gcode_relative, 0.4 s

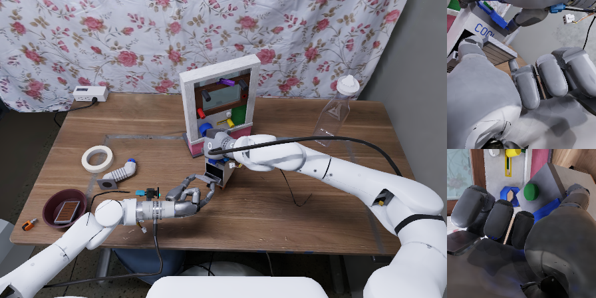R 562 8 180, 58 -30 -76, -48 -88 -1, 70, tips -49 -129 235, -47 -216 236, -13 -144 135, 8 -147 132, 29 -154 129. L 450 75 170, 87 -46 20, -46 -89 -2, 52, tips -65 136 226, -65 199 227, -25 147 126, -5 153 128, 13 161 121. Camera -9 17 968, 59 -1 -81, 1 -100 2

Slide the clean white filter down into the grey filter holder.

T1 G91 G1 X0.0 Y0.0 Z0.0 A0.0 B0.0 C0.0 S26.9
T2 G91 G1 X3.0 Y-0.8 Z-5.9 A0.0 B0.0 C0.0 S7.0
